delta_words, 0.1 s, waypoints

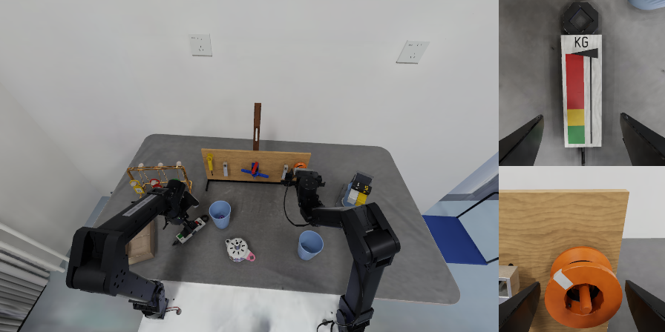R 225 699 595, 9 20 97, 100 0 -9, 69. L -241 782 383, 10 99 11, 74 0 -67, 63. Camera 845, 1 75 67, 100 -1 0

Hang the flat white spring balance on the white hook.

R right 0 tipaway 0 open 1 L right 4 down 40 away 4 tipaway 0 close 5
